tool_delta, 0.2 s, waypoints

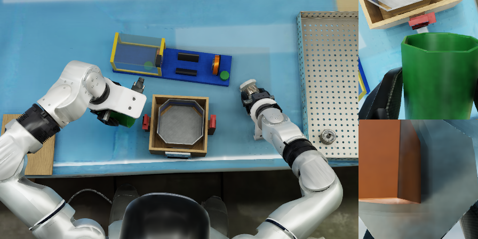R 189 929 299, -13 71 69, -98 2 -19, 39. L -125 793 209, 25 96 -9, -34 0 -94, 52. Camera 955, 0 97 24, 100 0 0

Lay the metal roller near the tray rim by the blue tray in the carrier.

R497500498500500500508 L500500500500501500490
